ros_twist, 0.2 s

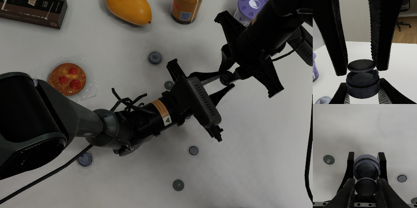R 308 -205 140, -2 14 -99, -86 -51 -6, 18. L 309 -203 98, 51 -86 -5, -86 -51 -6, 26. Camera 3 -6 708, 39 -10 -92, -1 -99 10

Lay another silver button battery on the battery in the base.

right_twist: {linear: {x: 0.000, y: 0.000, z: 0.000}, angular: {x: 0.00, y: 0.00, z: 0.00}}
right_gripper: {position: 0.004}
left_twist: {linear: {x: -0.001, y: 0.000, z: -0.002}, angular: {x: 0.00, y: 0.00, z: 0.00}}
left_gripper: {position: 0.006}
